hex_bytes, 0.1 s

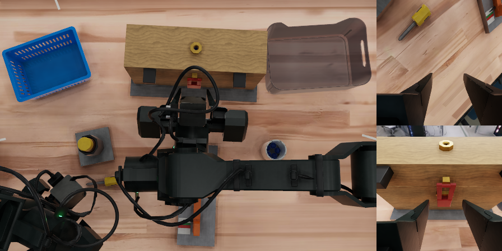R 8 747 135, 4 56 83, 100 -1 -4, 45. L -200 774 -106, 37 91 -21, 73 -42 -54, 43. Camera 858, 0 99 11, 100 0 0

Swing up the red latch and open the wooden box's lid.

7F480280A80080080073A80080080080080080074D
